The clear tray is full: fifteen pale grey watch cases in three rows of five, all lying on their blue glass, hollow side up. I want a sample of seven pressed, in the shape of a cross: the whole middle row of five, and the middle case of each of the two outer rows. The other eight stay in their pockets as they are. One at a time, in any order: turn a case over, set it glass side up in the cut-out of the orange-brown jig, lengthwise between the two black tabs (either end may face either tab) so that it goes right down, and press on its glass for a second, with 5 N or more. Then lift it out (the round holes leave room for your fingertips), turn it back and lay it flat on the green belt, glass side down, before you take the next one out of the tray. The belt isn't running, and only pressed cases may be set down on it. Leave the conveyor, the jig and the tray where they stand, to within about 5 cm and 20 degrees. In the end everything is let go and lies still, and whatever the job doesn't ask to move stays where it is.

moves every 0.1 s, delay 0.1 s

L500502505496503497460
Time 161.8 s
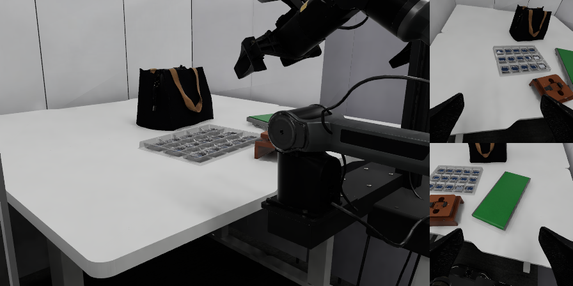C516 R619520517432557546557502582100 L518516424456552573580487558100

L500504509492506495460
L500509522482514490460
L500512532475521486479
L501516542472526485491
L502517546471528485500
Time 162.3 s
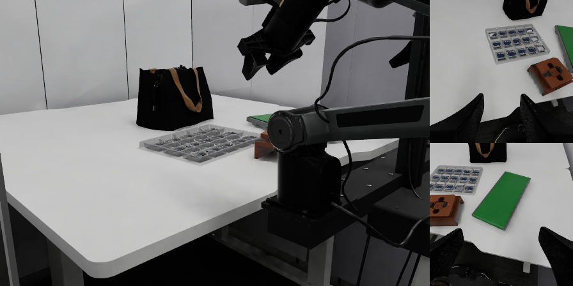C516 R619520517432557546557502582100 L517521433477575562588490546045

L502518552473529487500
L501519558475529487500
L502521563479530489500
L501522567483530490500
L501522570489530492500
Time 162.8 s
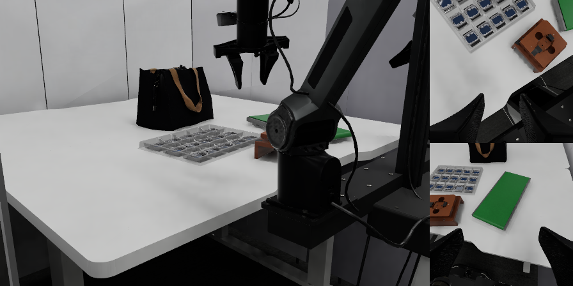C516 R619520517432557546557502582100 L516530456510594532598485512045

L501522572492529493500
L501520574498527495500
L501520575501526496500
L500520575504524497500
L500519575506523498500
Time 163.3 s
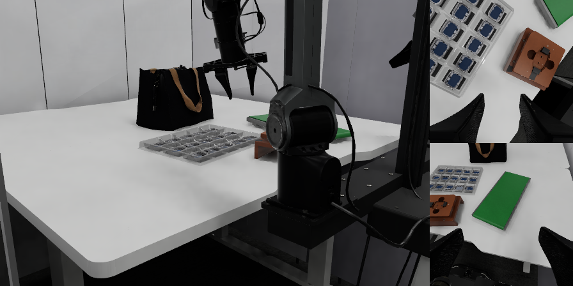C516 R619520517432557546557502582100 L514539487524595521595480478045

L499519575508522499500
L499519575510521499500
L499520574512520500500
L499520573514519501500
L499522569515517502500
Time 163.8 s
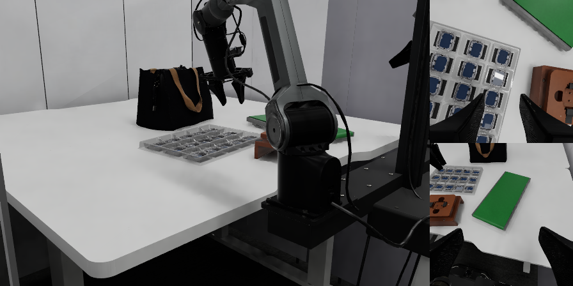C516 R619520517432557546557502582100 L511549519529592527586487450045

L500523565515516503500
L502525547511512501500
L504526531507510500500
L506522515504506499500
L506517507502504499500
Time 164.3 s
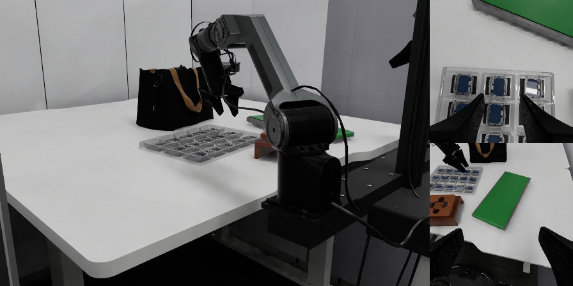C516 R619520517432557546557502582100 L510562536532589533577496436045

L505508504
L506502503
L506500502
L506500502
L506500501
L506500501
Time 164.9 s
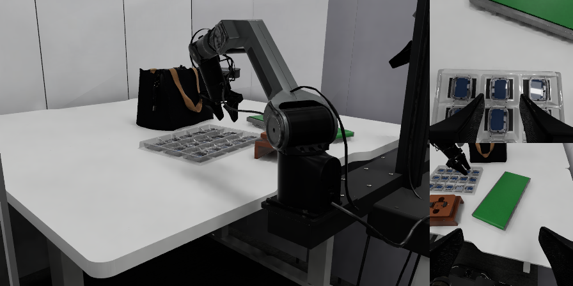C516 R619520517432557546557502582100 L510564537532589534576497435045

L505500501
L504499501
L502499501
hold
hold
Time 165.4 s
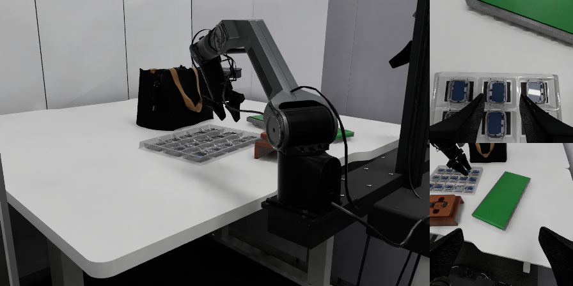C516 R619520517432557546557502582100 L511564537533588534576497435045

hold
L498508504502499500500
L496516507503499500500
L496524508503499500500
L496530506
L496527502
L496522500
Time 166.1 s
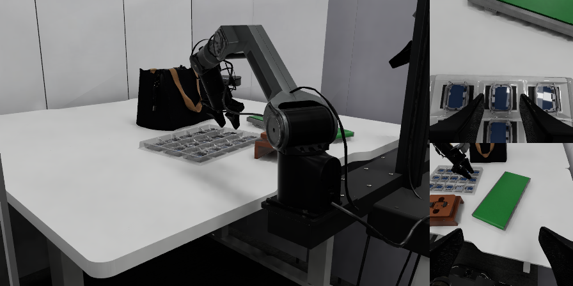C516 R619520517432557546557502582100 L511572540533587537576499435045

L496515500
L496510501
L496506500
L496503500
L496500500
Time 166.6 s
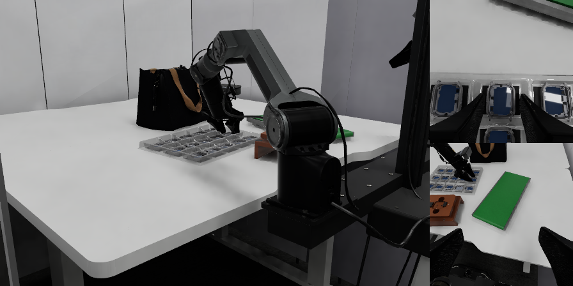C516 R619520517432557546557502582100 L511576540533587537576498435045

L496500499
L496500499
L496500499
L496500499
L497500499
L498500500
R495501501495500497460 L499500500500500500486
R490503501490501494460 L499500500500500500486
R477505503477502490464 L500495500500500500493
R466505504468504488484 L500491500500500500494
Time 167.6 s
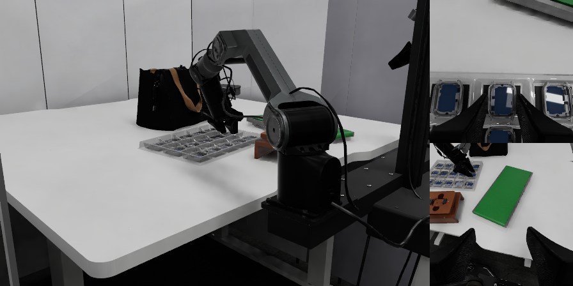C516 R616523517436566539557506582056 L511576540533587537576499435037

R455506507460507488494 L500480499500498498494
R447506508458509490500 L499469498499496497494
R440506511457512494500 L496462493496484487504
R435506512457515496500 L494460488493474477500
R431507515457518499500 L492466484489466470500
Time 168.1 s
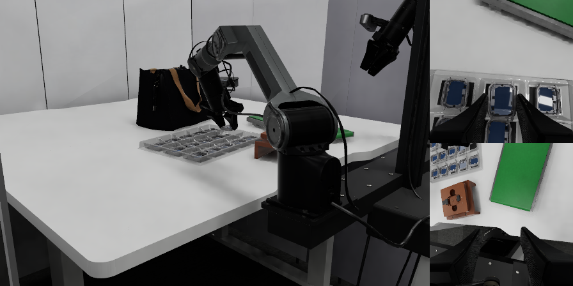C516 R597527520452588497569540560050 L510567539536584539584489446037

R428508516458519501500 L492472482487463466500
R425508517459520502500 L494477482486463465500
R422509518460521503500 L495478483486464464500
R421508518462522504500 L496479484486465464500
R420508518463522504500 L496479484486465464500
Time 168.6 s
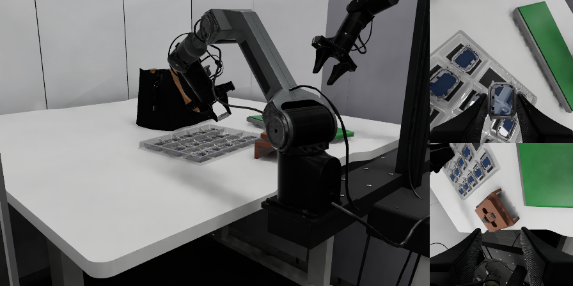C516 R567533526446575462579560508050 L505559532550573547583444500037

R419509518465521505500 L496480485485466463500
R418509517466521505500 L496480486485466463500
R417509515467520506500 L495481487485467463500
R416509514468519506500 L495481487485468462500
R423509509473516506500 L495482488486468462500
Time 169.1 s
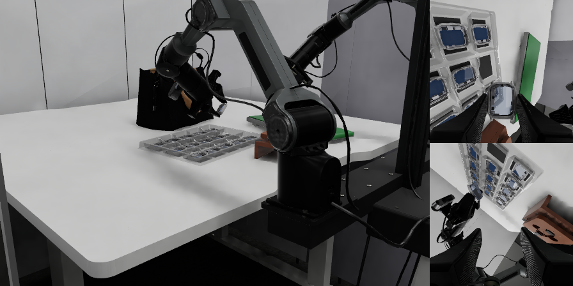C516 R535540534430551451571556457050 L503553526557559558535419547037

R431509505477513505500 L495483488486469462500
R451506499486508504500 L495483490486469461500
R468503497492505503500 L495484491486469461500
R484499497497502502500 L496486495486470460500
R492497499 L498488498487470460500
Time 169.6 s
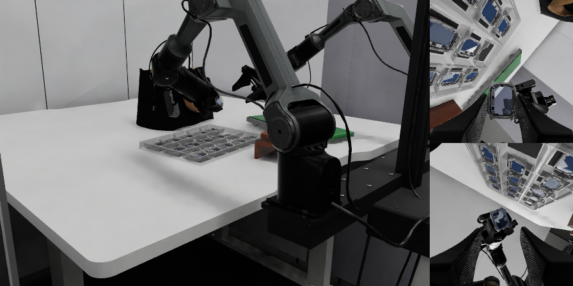C516 R516545535422539451563548439050 L501548521554544572467432566037

R495496501 L502493504491479471500
R496496501 L505497509495487482500
R497497501 L505497508498495492500
R497497500 L506497505500499497500
R498497500 L507498503
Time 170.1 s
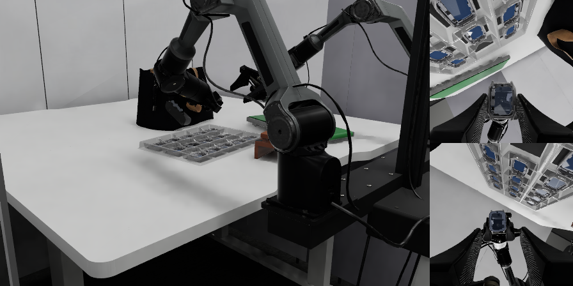C516 R515544535422538451562548439050 L500547523547538579439450561037

R498498500 L506499502
L506499502
L507499501
L506499501
L504499501
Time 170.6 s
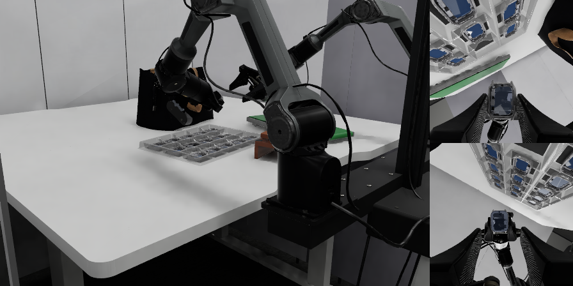C516 R515544535422538451562549438050 L501547523548538579439450561037

L502499500
hold
hold
R494500494
R488500489
R482502486
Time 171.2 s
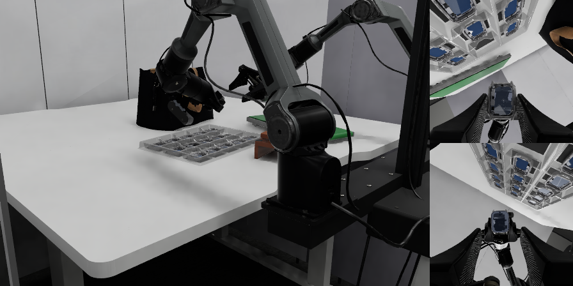C516 R513544533422538450562549439050 L501547523548538579439450561037

R480505486501501500500
R482507489
R485507492
R489505496
R492504498
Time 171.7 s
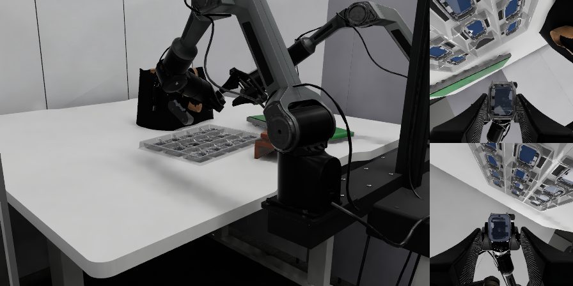C516 R507546528422538451562549439050 L501547523549538579439450561037

R496502500
R498501501
hold
hold
hold
hold
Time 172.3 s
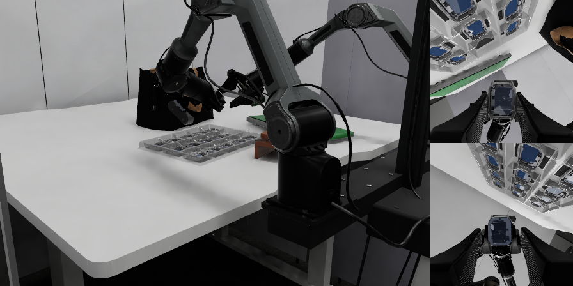C516 R506546528422538451562549439050 L501547523549538579439450561037

hold
hold
hold
R496502498500499501500
R491503495501499502500
R489505493
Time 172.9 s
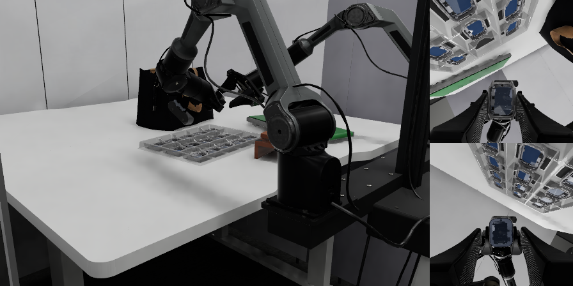C516 R504547528421538451562549439050 L501547523549538579439450561037

R488506492
R491505494
R493503496
R497502498
hold
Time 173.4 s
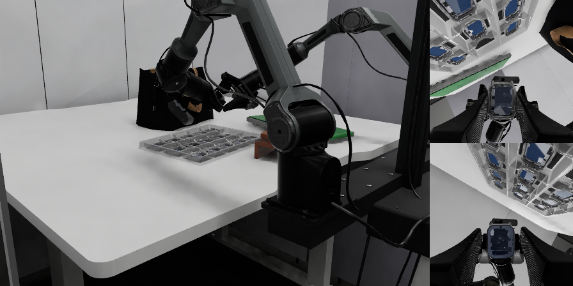C516 R501549525421537451562550440050 L501547523549538579439450561037

hold
hold
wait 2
R500500500500500500481
R500500500500500500481
R500500500500500500490
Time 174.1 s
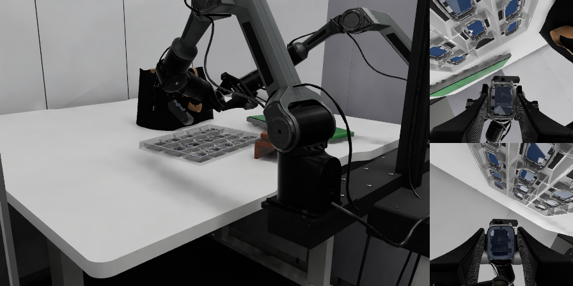C516 R501549525421537451562551439036 L501547523549538579439450561037

R500500500500500500495
R500500500500500500495
R500500500500500500495
R500500500500500500505
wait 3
L500500500500500500514
L500500500500500499509
L500500500500500500505
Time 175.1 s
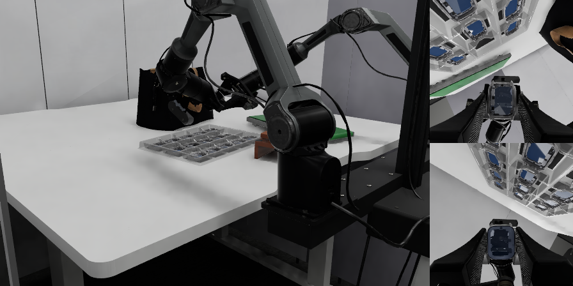C516 R501549525421537451562550439036 L501547523549538579439450561047

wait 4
R503498502 L498499497
R507497505 L496498494
R518493504507494503500 L493494485500501501500
R529488501515488505500 L490490476500501502500
R536485492526479509500 L500489469501509514500
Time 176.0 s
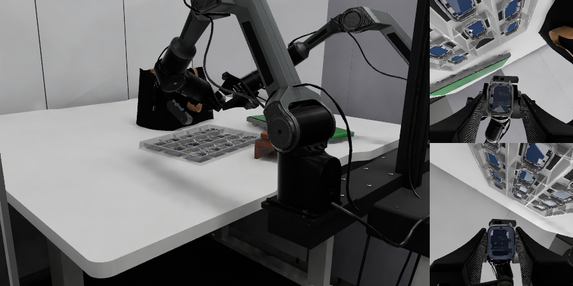C516 R504547526422539451563555445036 L499546521549537579439450561046

R538485484533472511500 L512490466502515526500
R537488477536467512500 L523494469503522536500
R536491475537465512500 L530497473504525540500
R535494472537464512500 L531500477505527541500
R533495470536463513500 L531501478506527541500
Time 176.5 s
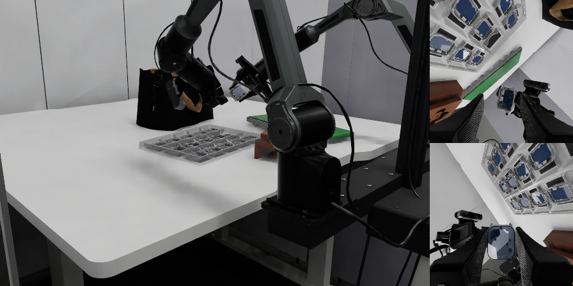C516 R516541520436553444562579504036 L506541509550553569481429568046

R532496471535462513500 L523501480505523534500
R531496472534461513500 L516501483504518527500
R531497473533460512500 L508502489502511516500
R531497474533460512500 L504503494501505509500
R531498474532459512500 L502503497500502504500
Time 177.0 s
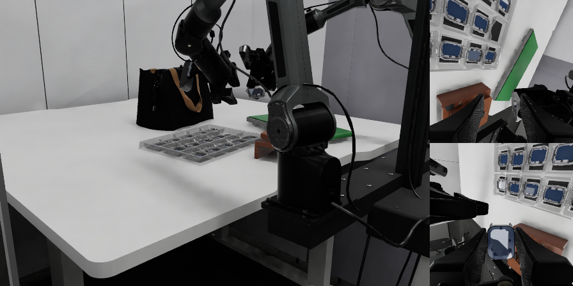C516 R525539508455569444527571565036 L512541503547564561519425563046

R530498475531459512500 L501502498500501503500
R529500476530458512500 L501501498500501503500
R529501477529457511500 L501502499500501503500
R528502478529457511500
R528502479528457510500
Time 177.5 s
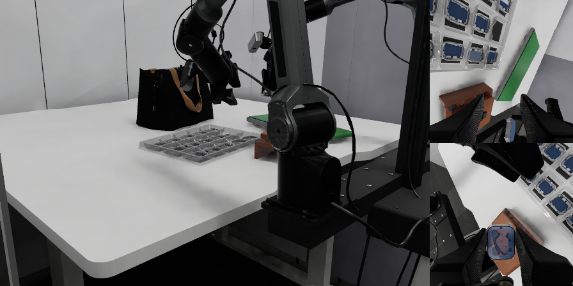C516 R535537496472585455465534587036 L512541503546565561521425563046

R527504479527456509500
R526506480527456509500
R523515484522462507500
R519522489518469505500
R512523496511482503500
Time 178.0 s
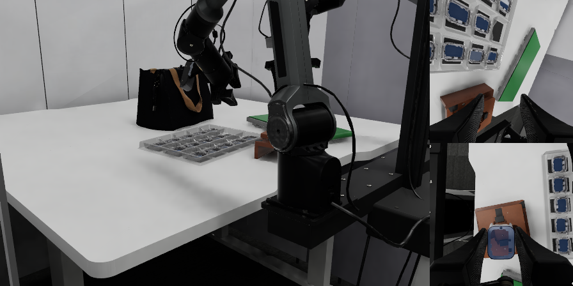C516 R544541488483593468423507563036 L512541503546565561522425563046

R505520501507491502500
R501513504504497501500
R500507504
R501505503
R502505503
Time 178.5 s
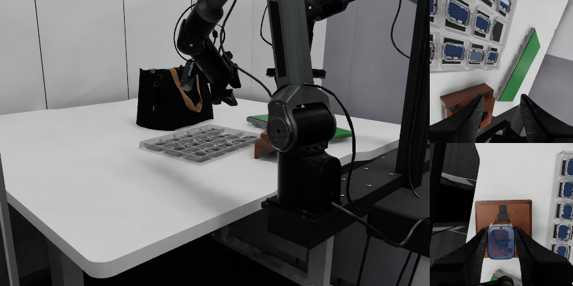C516 R545544487483594471418503558036 L512541503546565561522425563046

R502505503
R502505503
R502504502
R501503501
hold
hold
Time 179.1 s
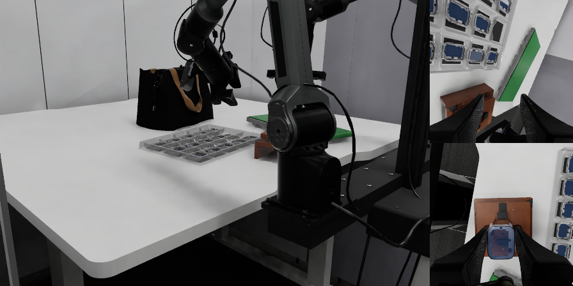C516 R545546488484595473418502557036 L512541503546565561522425563046

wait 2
R499507501500500501500
R498515503500500503500
R498522503
R497525502
R497521501
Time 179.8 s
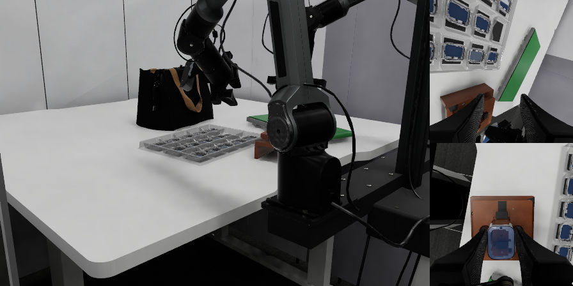C516 R545552488482595474417500556036 L512541503546565561522425563046

R498517500
R498511500
R498507500
R498504501
R499501501
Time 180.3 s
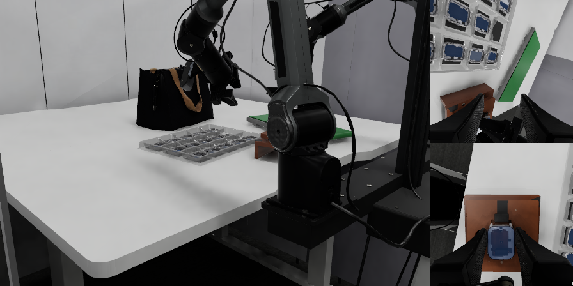C516 R545557488482595474417499556036 L512541503546565561522425563046

hold
hold
hold
R499502501
R499506501498501501500
R499508500
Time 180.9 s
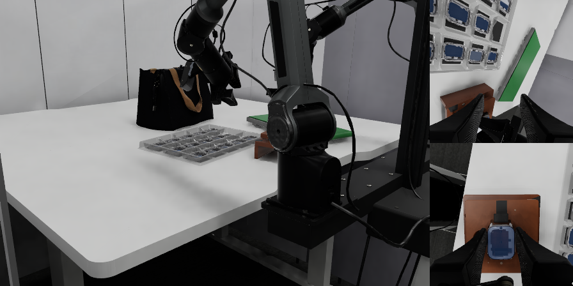C516 R545558488481594473417500556036 L512541503546565561522425563046

R500509500
R500507500
R499505500
R499503500
hold
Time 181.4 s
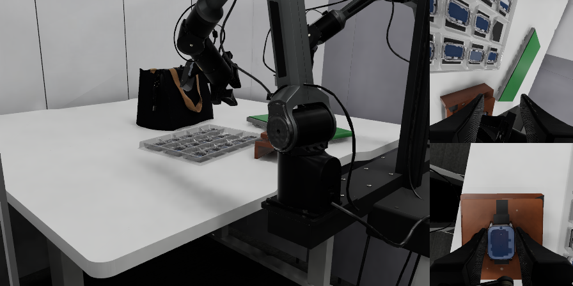C516 R545561488481594472417500556036 L512541503546565561522425563046

hold
hold
R499500501500501500514
R500500501500501500510
R500493501500501500505
R501485501
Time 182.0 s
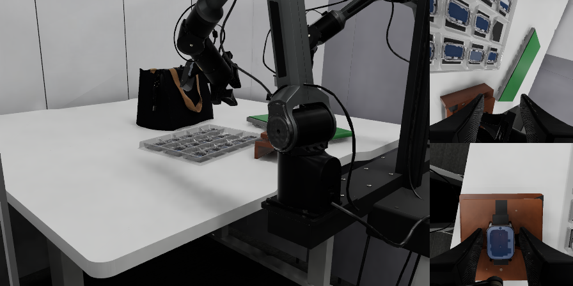C516 R545561488480594472417499556046 L512541503546565561522425563046

R502483501
R501481502
R500485502
R500489502
R500496502500499501462
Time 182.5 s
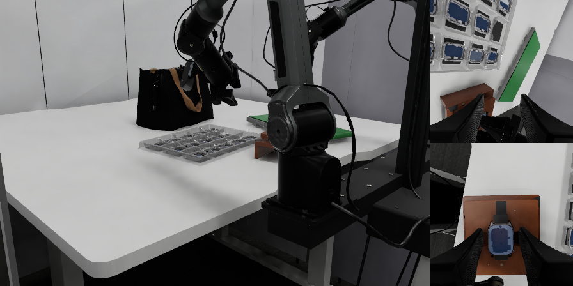C516 R545558488480594472418500557046 L512541503546565561522425563046

R500501502500499501462
R500507502501499501476
R501513500500499500495
R501514500
R500513499
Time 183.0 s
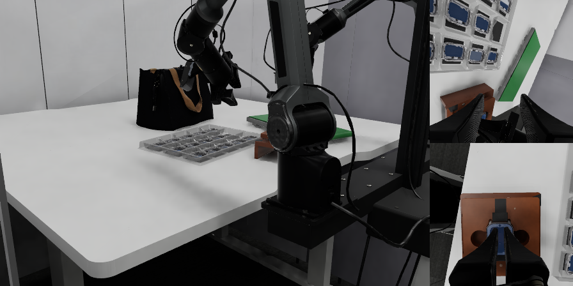C516 R545559489480594471418500557006 L512541503546565561522425563046

R500513500
R500512501
R500512501
R500512501
R500512501
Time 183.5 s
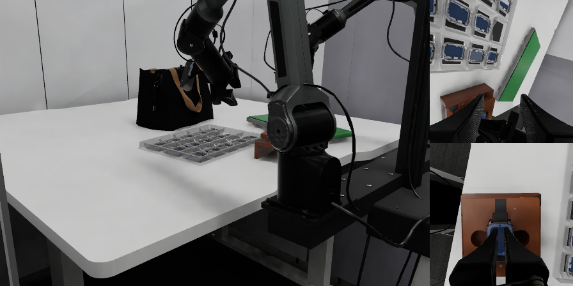C516 R545559489479593470418500557006 L512541503546565561522425563046

R500512501
R500512501
R500512501
R500512501
R500512501
R500512501
R500512501
R500512501
R500512501
R500512501
R500512501
R500512501
R500512501
R500512501
R500512501
R500508501
R500503501
R500493501
R500483501
R501473505498509497500
R502464509494518495500
R503464514487531492540 L504500498501504504500
R503468518482539489540 L507500497502508509500
